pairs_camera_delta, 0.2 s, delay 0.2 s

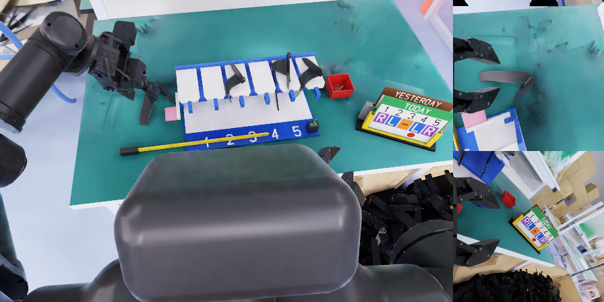R 300 28 794, 60 -48 64, 51 84 15, 69. L -246 -159 892, -2 22 97, 99 14 -2, 52. Camera 775, 0 -50 -87

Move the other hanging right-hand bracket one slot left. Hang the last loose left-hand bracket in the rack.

R: position x=-49 y=-39 z=-2 rotation rx=-0.2 ry=+2.3 rz=-11.8 grip=+1 | L: position x=+2 y=+1 z=+1 rotation rx=-0.1 ry=+0.3 rz=+0.0 grip=+1
